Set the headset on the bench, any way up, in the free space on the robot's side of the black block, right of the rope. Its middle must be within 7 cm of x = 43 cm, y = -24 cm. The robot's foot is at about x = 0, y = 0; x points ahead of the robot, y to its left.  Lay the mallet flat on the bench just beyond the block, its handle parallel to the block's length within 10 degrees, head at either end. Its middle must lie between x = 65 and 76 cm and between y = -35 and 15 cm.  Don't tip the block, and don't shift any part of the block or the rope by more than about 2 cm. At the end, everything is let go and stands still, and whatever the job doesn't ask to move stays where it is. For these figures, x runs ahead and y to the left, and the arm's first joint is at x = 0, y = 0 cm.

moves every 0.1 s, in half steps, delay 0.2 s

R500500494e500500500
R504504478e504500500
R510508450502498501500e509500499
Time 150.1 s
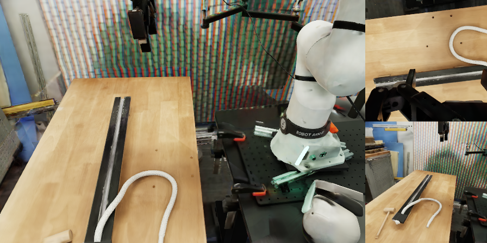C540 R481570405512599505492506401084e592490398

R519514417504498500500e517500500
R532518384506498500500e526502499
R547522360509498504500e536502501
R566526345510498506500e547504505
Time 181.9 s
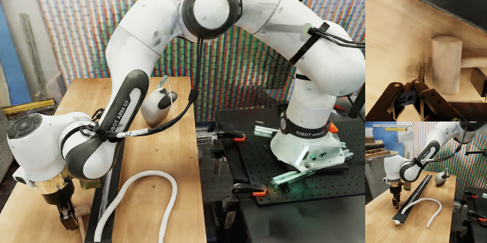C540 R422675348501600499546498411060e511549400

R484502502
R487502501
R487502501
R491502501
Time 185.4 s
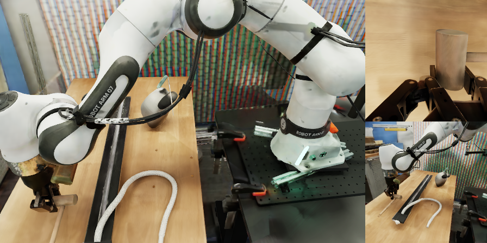C540 R412662352500600500509500400034e512547397

R506498502
R504496501
R504494501
R501494503
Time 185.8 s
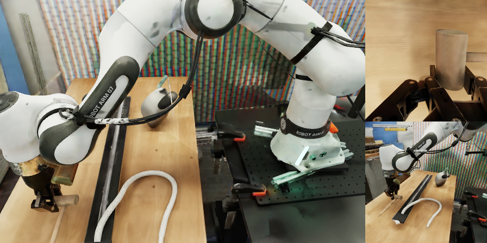C540 R413663352501600500507500400034e512547397

R501496503
hold
hold
hold
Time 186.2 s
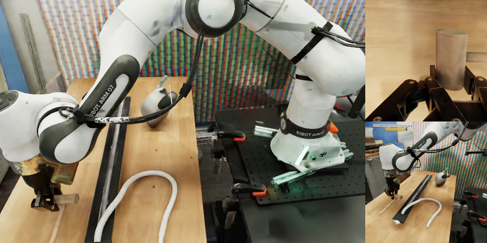C540 R413662353501600500506500400034e512546397

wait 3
R496502528
R495502558
R491502578
R490500593499496502490
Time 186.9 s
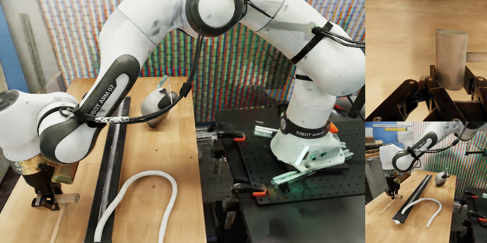C540 R413662353501600500506500400034e512546397

R491498595499492502490
R490498593497490503490
R492498565497490503490
R491506563497492503490
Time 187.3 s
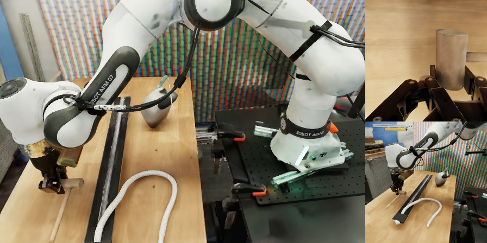C540 R412662368502600501504501400034e513545404

R489514562496492505490
R488518564496492505490
R487516551496492505490
R487528534496492505490
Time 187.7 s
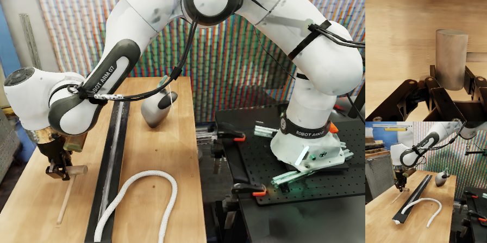C540 R412663380502600502505501400034e513544409

R487536517496492505490
R486544508496492505490
R484546502496494505490
R481544504496494505490
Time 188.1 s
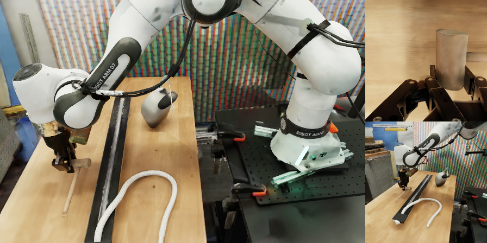C540 R412665388503600502506502400034e514545412

R480534501495494507490
R477530498495494507490
R476528495497494507490
R476528495498492506490
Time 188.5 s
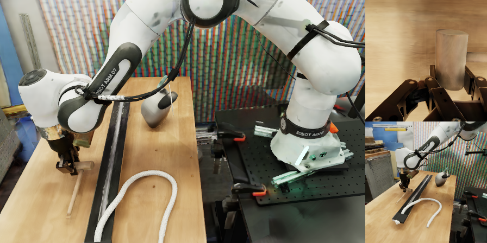C540 R413669389503600502506501400034e513546412

R476528495498492506490
R474528494498492506490
R472526496497494507490
R472524496497494507490
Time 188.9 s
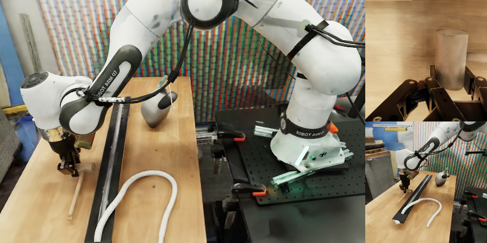C540 R413671389504600501506501400034e513547412

R471522497497494507490
R472520496499494508490
R472518496499494508490
R472516496500494506490
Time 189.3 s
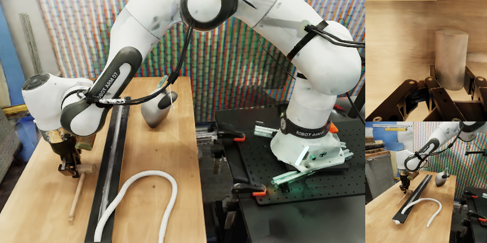C540 R413673389503600501506501400034e513548412

R472516496500494506490
R472516496500494506490
R475516497500494506490
R482512497499496504490
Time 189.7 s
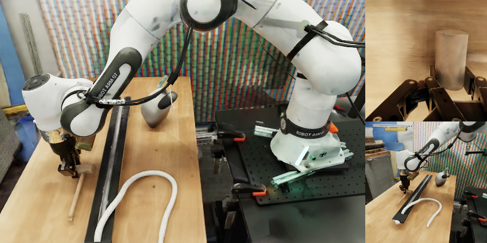C540 R413673389502600501506500400034e512549412

R489508500
R494500500
R498496499
R501496498
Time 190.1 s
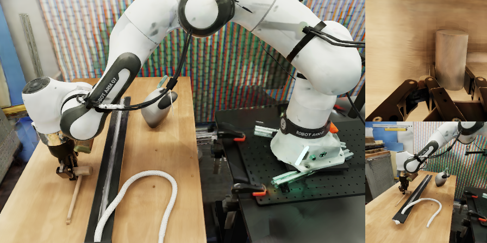C540 R410675388500600500508500400034e512552412

R503498497
R505498498
R505498498
R504498500
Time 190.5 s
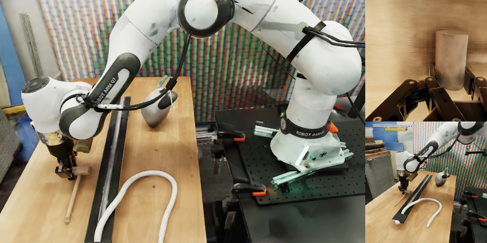C540 R409675388500600500509500400034e512552412

R506498502
R506500502
R506500502
R506500502501500498522
R506500502501500498522
R506500502501500498522
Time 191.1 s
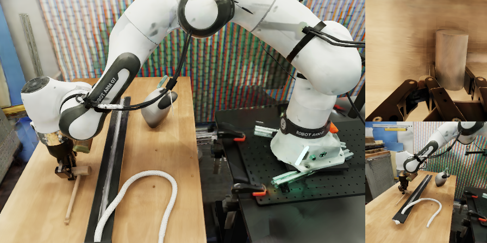C540 R409675388500600500509500400034e512552412

R506500502501500498516
R504498501500500500507
hold
hold
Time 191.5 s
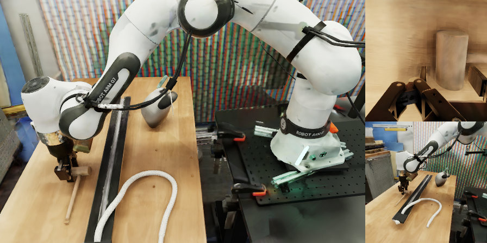C540 R409675388500600500509500400057e512552412

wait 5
R500478500
R500458500
R500412500500500500514
R504372501501500498514
R509344504501500498526
R515332501501500496516
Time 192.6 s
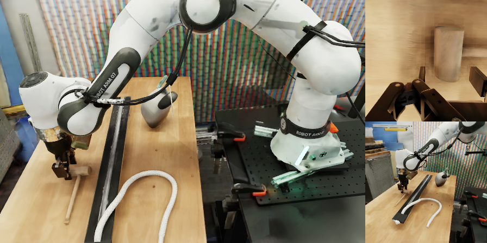C540 R408669388499600499509500400064e513548413

R519380501500500496514
R520434497500500496506
R520480497
R517506496496500494500
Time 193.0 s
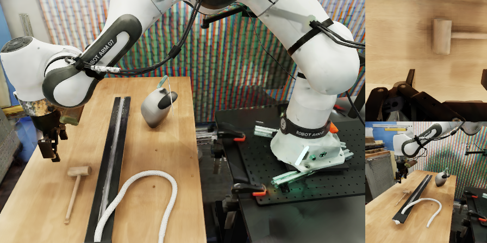C540 R408647389498600501509502400085e517537413

R512510496495500496500
R506504496
hold
hold
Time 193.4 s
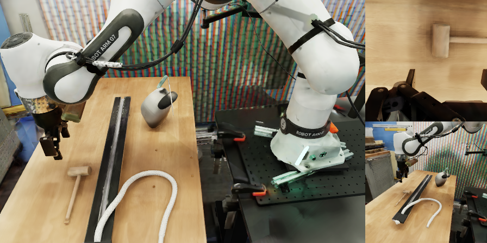C540 R410646388500600501509501400085e518535413

R496498500
R496498500
R495496502
R496496500
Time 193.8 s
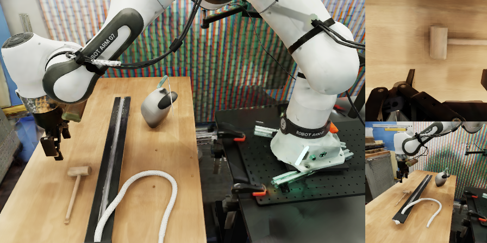C540 R410646388501600500509500400085e518535414

R494496500
R496498499
R496498499
R496500499
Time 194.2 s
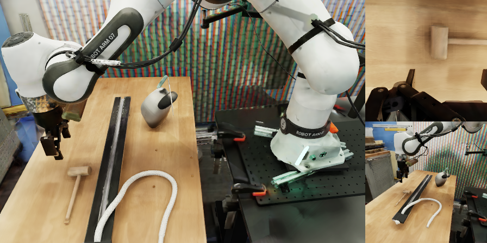C540 R410646388501600500509500400085e518535414

hold
hold
hold
hold
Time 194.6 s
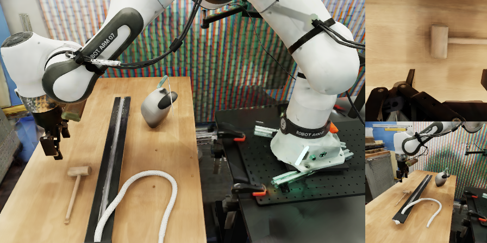C540 R410646388500600500509500400085e518535413

hold
hold
hold
hold
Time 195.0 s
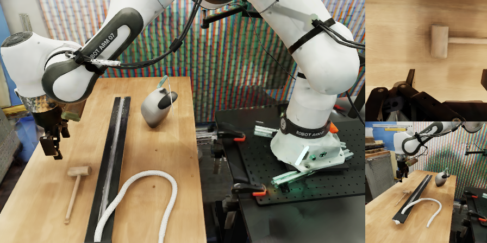C540 R410646388500600500509500400085e518535413

hold
hold
hold
hold
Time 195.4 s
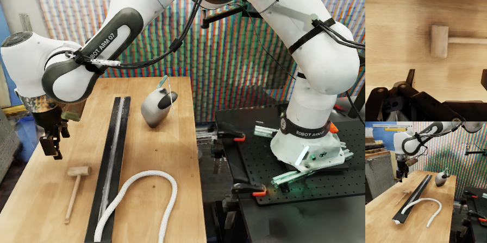C540 R410646388500600500509500400085e518535413

hold
hold
hold
hold
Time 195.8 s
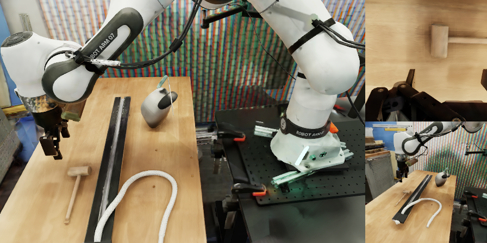C540 R410646388500600500509500400085e518535413

done
